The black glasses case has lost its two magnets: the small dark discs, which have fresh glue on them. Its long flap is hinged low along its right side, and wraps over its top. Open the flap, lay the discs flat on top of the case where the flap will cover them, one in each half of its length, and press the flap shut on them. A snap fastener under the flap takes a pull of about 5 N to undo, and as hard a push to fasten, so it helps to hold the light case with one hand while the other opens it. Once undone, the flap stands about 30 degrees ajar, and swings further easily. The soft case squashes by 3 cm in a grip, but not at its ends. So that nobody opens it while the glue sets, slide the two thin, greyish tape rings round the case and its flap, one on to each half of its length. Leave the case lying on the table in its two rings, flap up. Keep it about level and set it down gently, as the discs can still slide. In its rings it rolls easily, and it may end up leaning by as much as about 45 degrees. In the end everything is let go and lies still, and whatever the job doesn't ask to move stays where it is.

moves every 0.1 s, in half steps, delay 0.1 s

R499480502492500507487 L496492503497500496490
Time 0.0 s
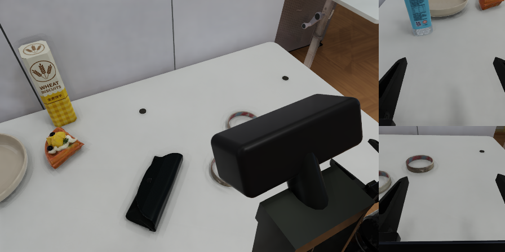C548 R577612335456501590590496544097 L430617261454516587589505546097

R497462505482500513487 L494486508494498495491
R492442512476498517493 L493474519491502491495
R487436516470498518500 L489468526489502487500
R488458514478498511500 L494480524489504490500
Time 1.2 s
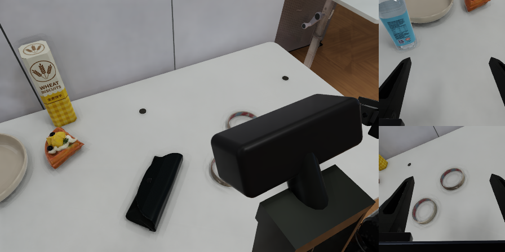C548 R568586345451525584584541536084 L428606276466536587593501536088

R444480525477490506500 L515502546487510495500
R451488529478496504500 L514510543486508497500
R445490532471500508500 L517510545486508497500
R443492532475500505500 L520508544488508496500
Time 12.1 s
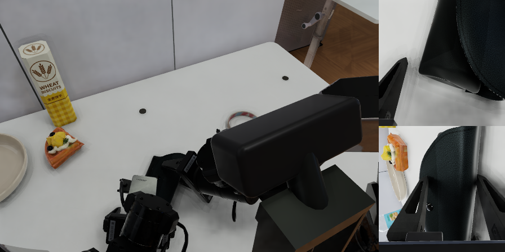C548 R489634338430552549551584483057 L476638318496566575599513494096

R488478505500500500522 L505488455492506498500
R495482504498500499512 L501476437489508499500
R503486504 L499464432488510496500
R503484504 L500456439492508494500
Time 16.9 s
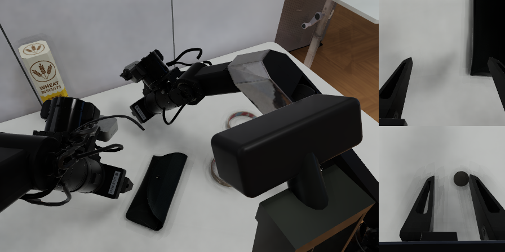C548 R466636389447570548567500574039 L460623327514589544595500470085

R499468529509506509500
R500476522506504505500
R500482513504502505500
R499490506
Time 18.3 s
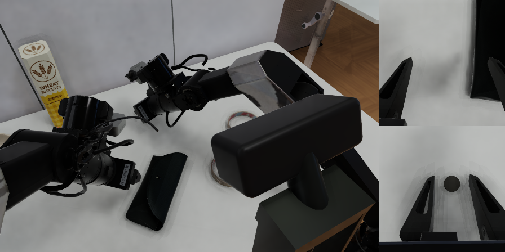C548 R467638392445566552569500572039 L464628334513588546596500474085

R501522498 L558492487
R501512498 L555490485
R501506498 L548494486
R501506498 L542496488
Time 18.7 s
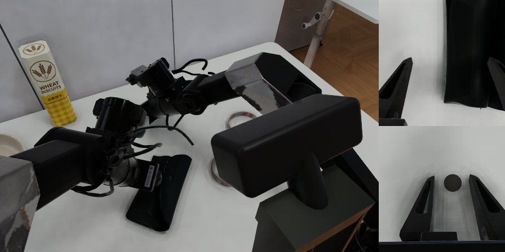C548 R467640392445565552569500572039 L474628332513588545596500474085

R501506498498500499475 L526498493
R500506500498500499475 L511500497
R501506498498500499487
R501506498
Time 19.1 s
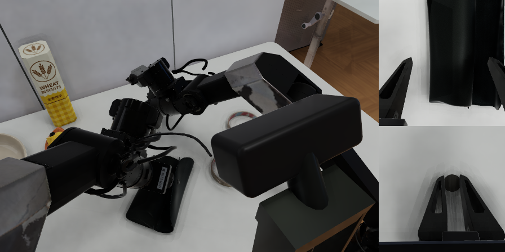C548 R467640392445565552569500572018 L479627331513588545596500472085

R501504498
R501504498
R501504498498500499506 L486494502
R501504498 L474486502
R500496500 L467474503
R500490500 L472466501
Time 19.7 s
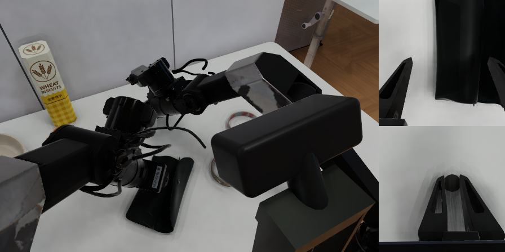C548 R467640392445566552569500572018 L475626331512589544596500473085

R500486500 L477466502
R499484502 L487478500
R497478501 L495490502
R496470503
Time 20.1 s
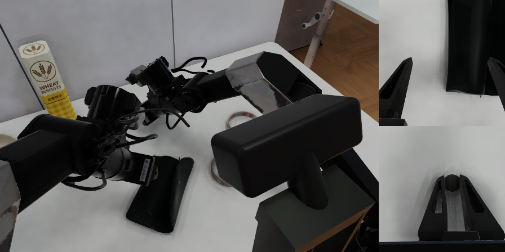C548 R468640392446567551569500573018 L472621331512589545597500474085

R496466503
R494462504504500505500
R494462504504500506500
R493460505504500506500
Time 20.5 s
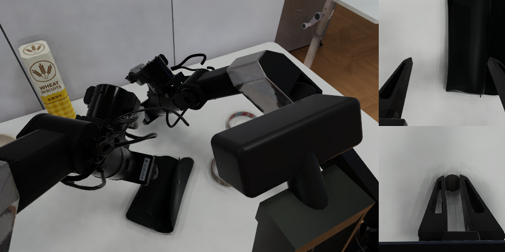C548 R468639392448569550569500573018 L472621332512589545596500473085

R494462504504500505500
R495466504506502505500
R495472504504502506500
R494476504504500506500
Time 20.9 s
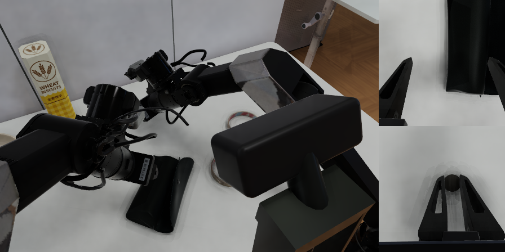C548 R468636392447569550569500573018 L472621332513589545596500473085

R494478504504500505500
R495478504504500505500
R495478504504500505500
R496482503
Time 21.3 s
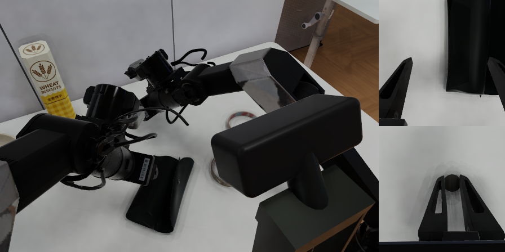C548 R468636392447568550569500573018 L472621332513589545596500473085

R496488503
R497494501
hold
hold
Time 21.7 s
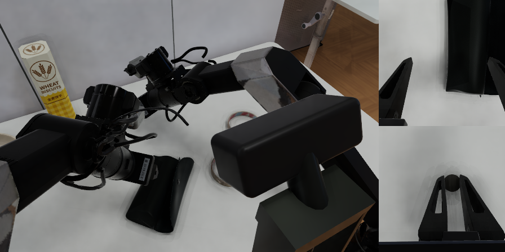C548 R468634392446567551569500572018 L472621332513589545596500473085

hold
R504482488498502499500 L485500499
R507464474 L466502501
R510454451496502498500 L447502502
R511458434496500495500 L439504500
R516470430496500494500 L436504501
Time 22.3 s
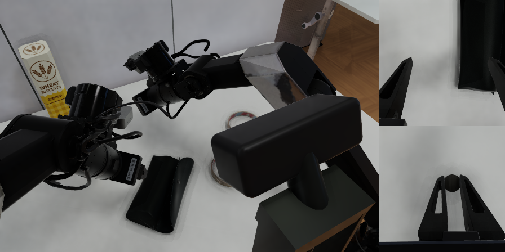C548 R470627387448568551570501571018 L465622332513589544596500472085

R520482427496500495500 L439504500
R521488423494500495500 L441504501
R522490422495500493500 L441504501
R512496450 L462504500
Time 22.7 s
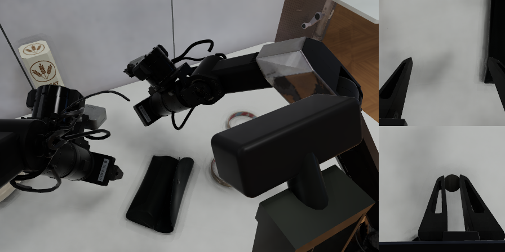C548 R473623373450571550571501570018 L453622332513588545596500472085

R512496450497500496500 L475504501
R519494440496502495500 L482504500
R522492422495498493500 L478504500
R513492448 L484502501
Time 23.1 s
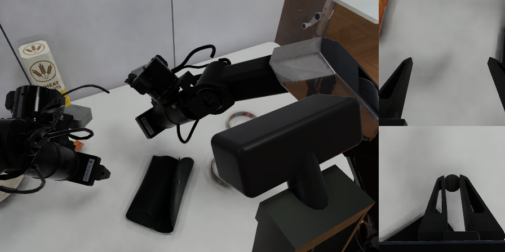C548 R476621363453573549572501569018 L448622332513588545596500473085

R512500450497500496500 L494502499
R515508440496504495500
R513512426495498493500
R510504446496498494500
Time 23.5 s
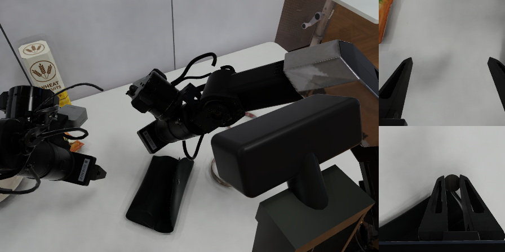C548 R479620352454575548573501568018 L446622332513588545596500473085

R506510462
R503518468
R502522465497498496500
R502518470
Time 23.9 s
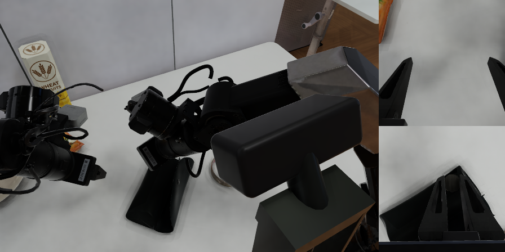C548 R480622344456577546573501568018 L446622332513588545596500473085

R502514479
R503514481499500497500
R502512483
R500512482497500496500
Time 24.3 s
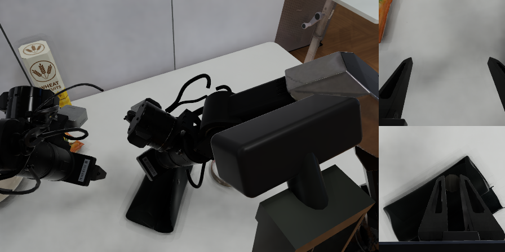C548 R480624341456577546573501568018 L446622332513588545596500473085

R502514483
R500512487
R500510491
R503508495
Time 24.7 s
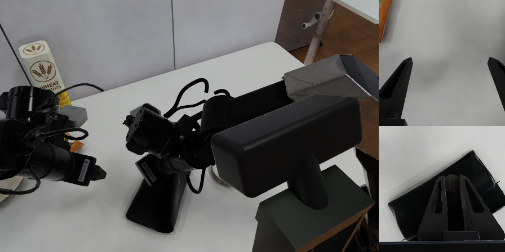C548 R479624338456578545573502568018 L446623332513588545596500473085

R502508496
R502508496
R502508496
R502508496
R503506499
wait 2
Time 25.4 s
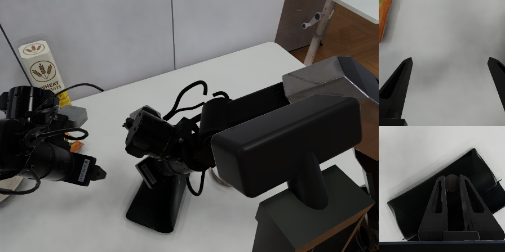C548 R480625338457578545573501568018 L446623332513588545596500473085

hold
R500514500
R500530500
R500534500
R503530499
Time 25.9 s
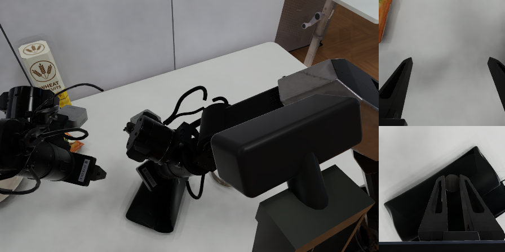C548 R480629338457578545573501568018 L446623332513588545596500473085

R500522500
R500518500
R500512500
R500504500
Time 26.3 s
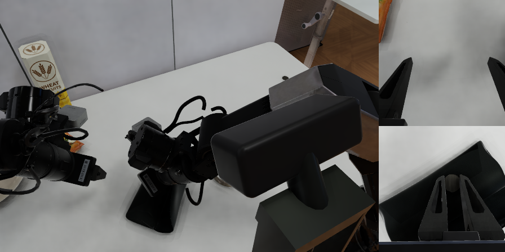C548 R479633338457578545573501568018 L446623332513588545596500473085

R502504501499500497514
R503504499499500497510
R500504500500500500505
hold
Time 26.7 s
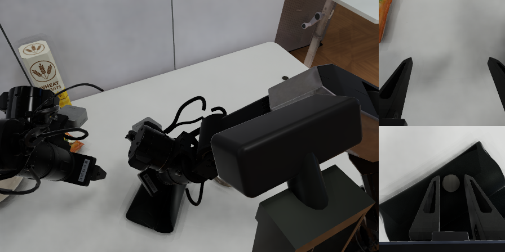C548 R480633338457578546574501568028 L446623332513588545596500473085

hold
hold
R501486498
R501468498
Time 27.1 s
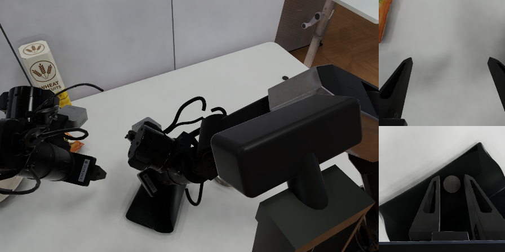C548 R479633338457578546574501568028 L446623332513588545596500473085

R505442496
R502418492
R500420491501500507500
R499438493501500507500
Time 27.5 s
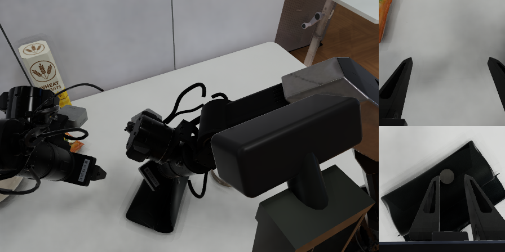C548 R481625337460580545573499568028 L446623332513588545596500473085

R499466497
R496482500
R496488500
R497488501
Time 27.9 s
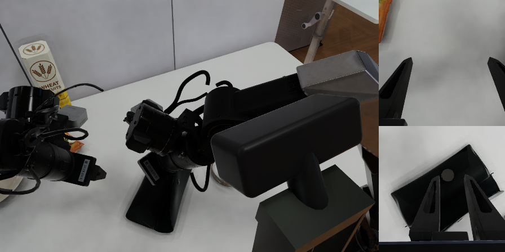C548 R482620336459579545573500568028 L446623332513588545596500473085

R497488501
R497488501
R497492501
R498494499
R500496500
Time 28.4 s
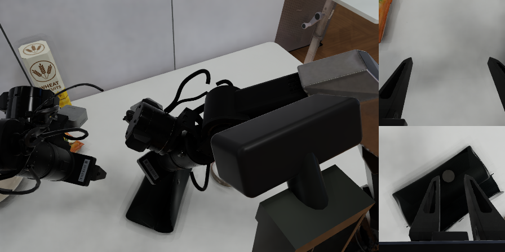C548 R481619336458579545573500568028 L446623332513588545596500473085

hold
hold
hold
hold
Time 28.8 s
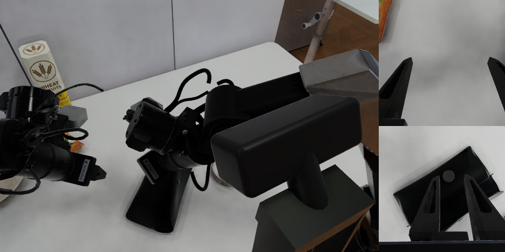C548 R481619336458579545573501568028 L446623332513588545596500473085

R522496491
R544492480
R564490486502498501510
R572492496502498501510
R580494505500498500505
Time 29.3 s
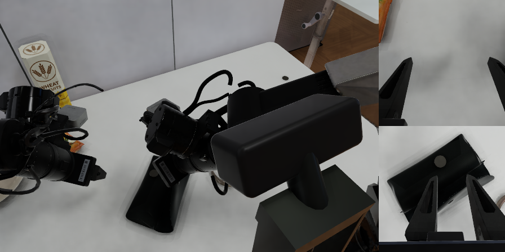C548 R490617334457578545573501568035 L446623332513588545596500473085

R553496507
R542502528
R542510546
R557512561501504498500
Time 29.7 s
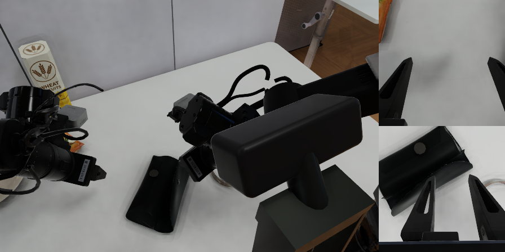C548 R500617337455577545572501570038 L446623332513588545596500473085

R540504545
R538506544499502502500
R543508551
R554508561
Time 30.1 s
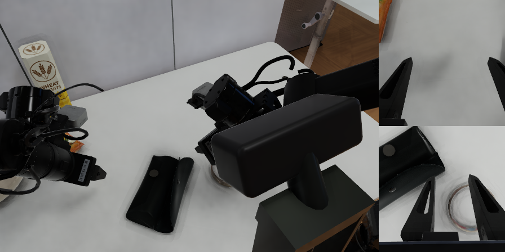C548 R508618346455577545571500570038 L446623332513588545596500473085

R540506545502504501500
R540506545
R543510551
R553508563499502502500
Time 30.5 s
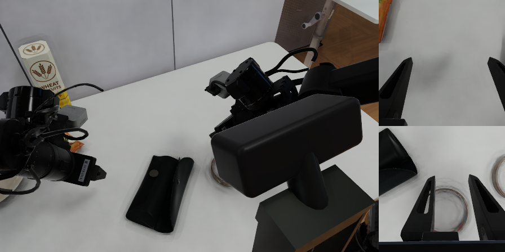C548 R515619356455576546571500570038 L446623332513588545596500473085

R540506545
R542506546
R543508551
R554510561
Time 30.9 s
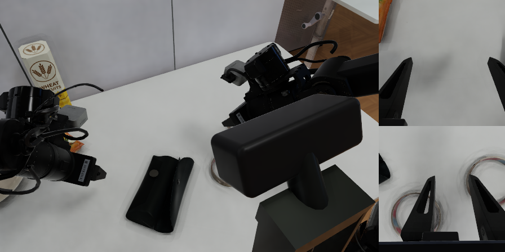C548 R523619365454576546570500571038 L446623332513588545596500473085

R540508545500504500500
R538510544
R543512551499500502500
R553514563
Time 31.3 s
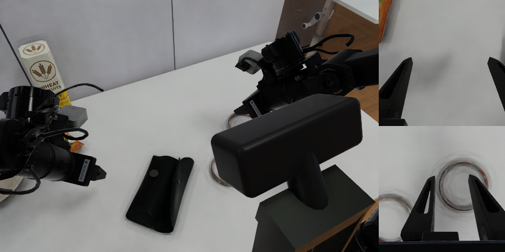C548 R531620375453575547570500571038 L446623332513588545596500473085

R541510548
R537508546
R541506552500500500500
R551510562
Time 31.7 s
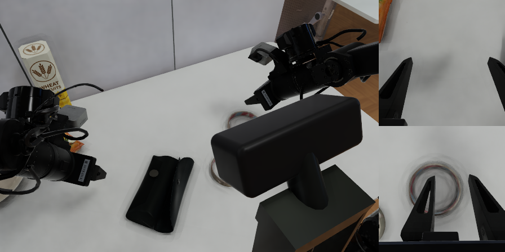C548 R538621384453574547570499571038 L446623332513588545596500473085

R540510545
R540510545499502502500
R543508551
R553512563
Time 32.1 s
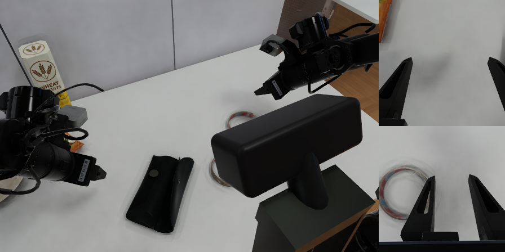C548 R546622394452574547570499572038 L446623332513588545596500473085

R537510546
R538508544
R543508551499498502500
R553510563
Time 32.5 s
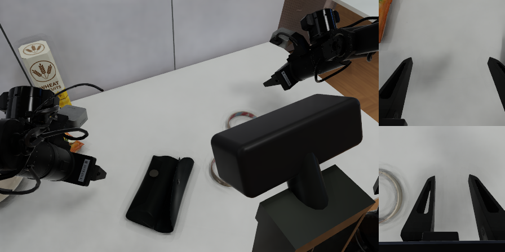C548 R553623403452574547569499572038 L446623332513588545596500473085

R540512545
R538510544
R541510551501500503500
R550512560
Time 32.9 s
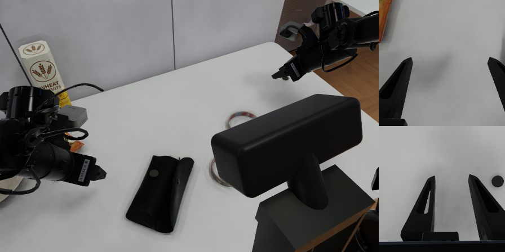C548 R561624413452573548569499572038 L446623332513588545596500473085

R539514542
R530518533
R522520527
R521522524
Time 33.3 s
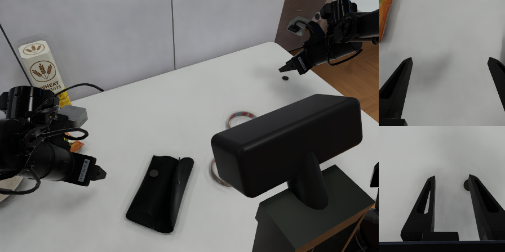C548 R568626421452573549570498572038 L446623332513588545596500473085

R519522519
R517516515
R513514514
R510512512
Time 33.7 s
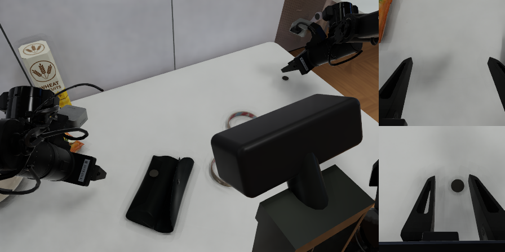C548 R571630425452573548570499572038 L446623332513588545596500473085

R511512510499498502500
R512512508
R512512511
R508508506
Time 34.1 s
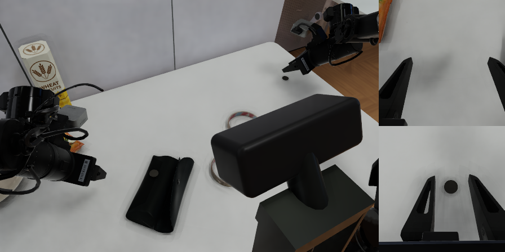C548 R572631427451573548569499572038 L446623332513588545596500473085

R505506503
hold
hold
hold
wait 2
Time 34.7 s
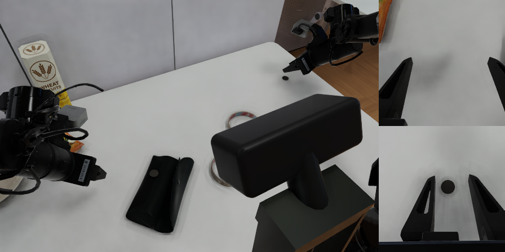C548 R573632428451573548569499572038 L446623332513588545596500473085

hold
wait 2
R498518495
R498534490
R497540487
